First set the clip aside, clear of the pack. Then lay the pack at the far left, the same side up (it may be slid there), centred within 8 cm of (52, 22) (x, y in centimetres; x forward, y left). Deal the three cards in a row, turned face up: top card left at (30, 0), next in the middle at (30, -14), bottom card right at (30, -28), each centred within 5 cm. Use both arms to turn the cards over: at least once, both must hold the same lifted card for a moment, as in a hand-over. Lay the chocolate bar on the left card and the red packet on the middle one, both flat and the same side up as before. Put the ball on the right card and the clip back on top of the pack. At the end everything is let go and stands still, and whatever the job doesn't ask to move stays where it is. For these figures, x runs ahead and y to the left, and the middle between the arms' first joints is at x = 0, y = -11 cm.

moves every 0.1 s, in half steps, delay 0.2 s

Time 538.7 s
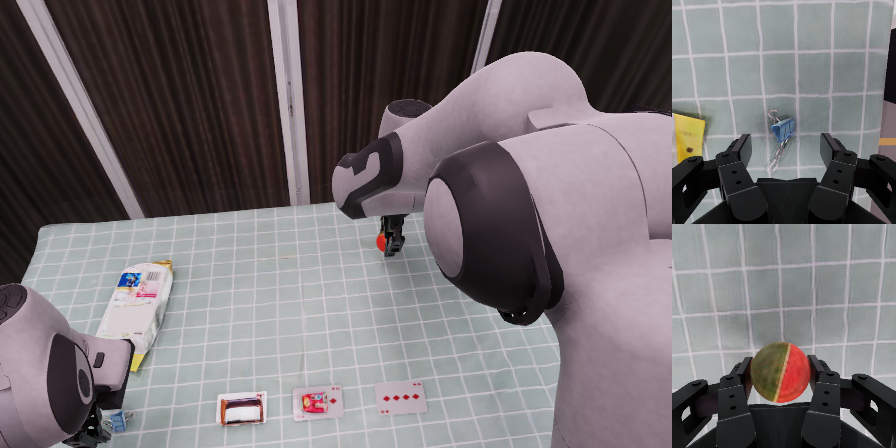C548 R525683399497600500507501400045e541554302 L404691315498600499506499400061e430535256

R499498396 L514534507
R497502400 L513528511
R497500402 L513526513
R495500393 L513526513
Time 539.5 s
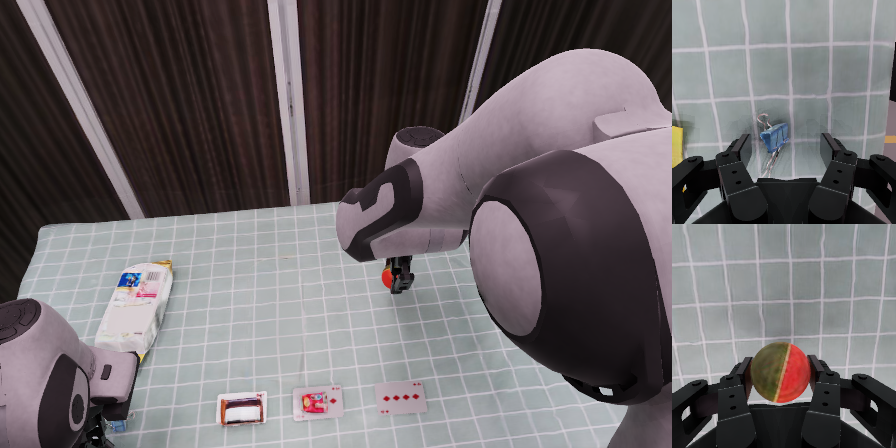C548 R526682373497600497509498400045e544543287 L404696313498600498506498400061e423536263

R496496410504504498490 L511518515502498494500
R496496408504504498490 L511518515502498494500
R495494403504504498490 L511518515502498494500
R495496395504504498490 L511518513502498494500
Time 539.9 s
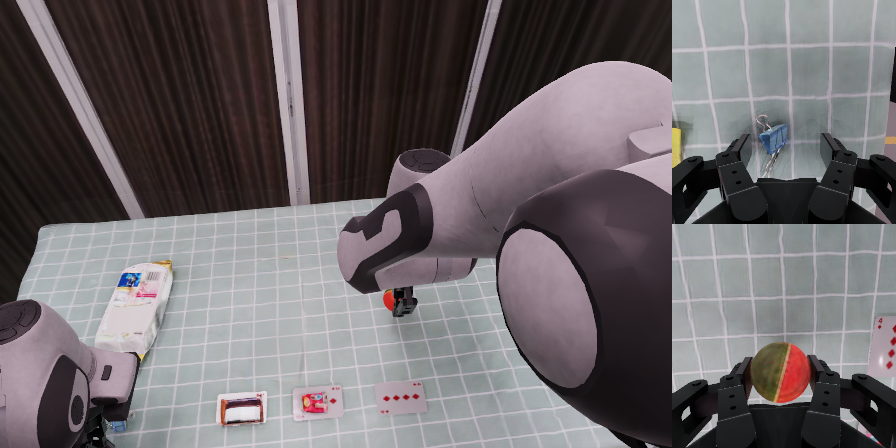C548 R526682361497600497509497400045e545540280 L404696313498600498506498400061e423536264

R494496411504504498490 L511518513502498494500
R494494407504504498490 L511518513502498494500
R494494405506504498490 L511518513502498494500
R493496395506504498490 L511518513502498494500
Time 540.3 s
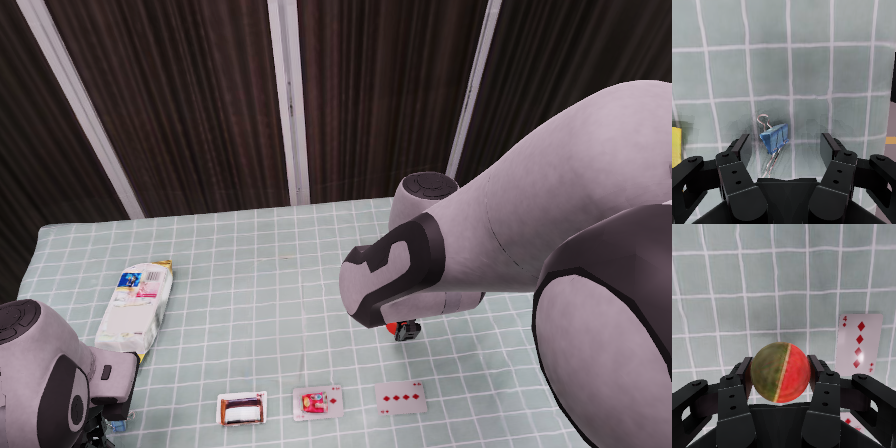C548 R526683349497600497509497400045e546537272 L404696313498600498506498400061e422536264

R494496413506504498490 L513518511502498494500
R494502409506504498490 L512516507
R496508412506504498490 L512512503
R496512416506504498490 L508506501
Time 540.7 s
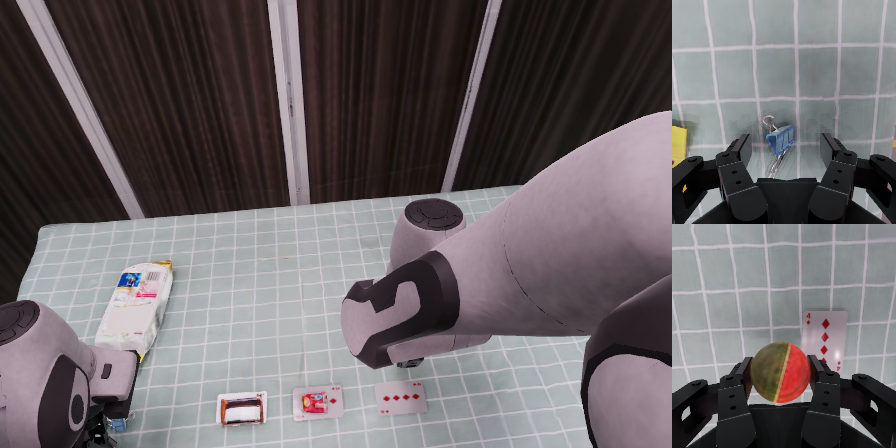C548 R525683337498600497508497400045e547536265 L405697315500600499507499400061e421537266

R495528431 L506502498
R493534449 L504502498
R494540466 L504500498
R492540475 L504500498
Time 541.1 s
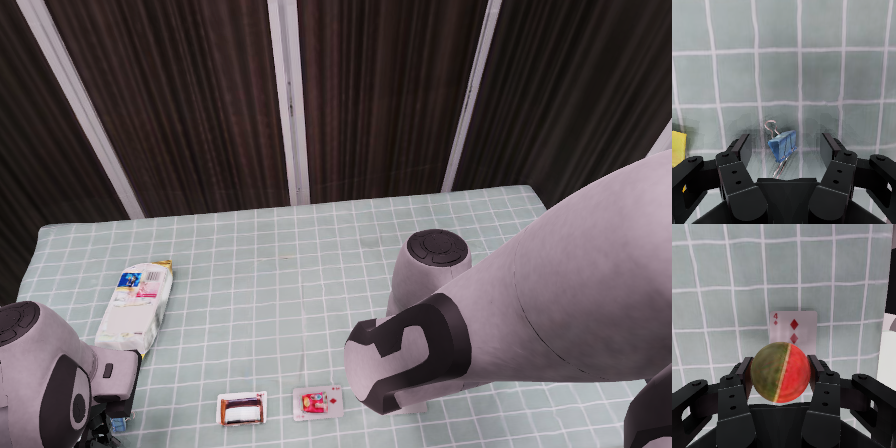C548 R526686328498600498508498400045e548535262 L405698315500600499507499400061e419537267

R491540483 L506500498
R489540489 L506502496
R489538491 L506502496
R489538491 L506502496
